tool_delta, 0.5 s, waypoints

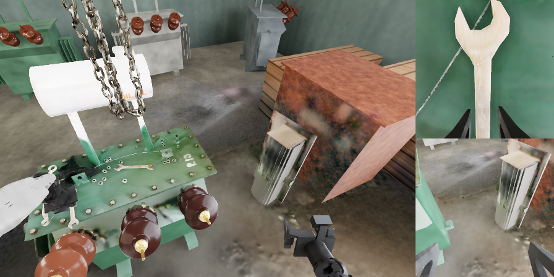R 294 635 281, -2 39 92, 100 2 1, 89. L -535 757 402, -10 98 19, 87 0 49, 26. Base. Camera 775, 1 69 72, 100 -1 0

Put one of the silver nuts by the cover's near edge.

R500500500 L506507476503500495501 B500500500
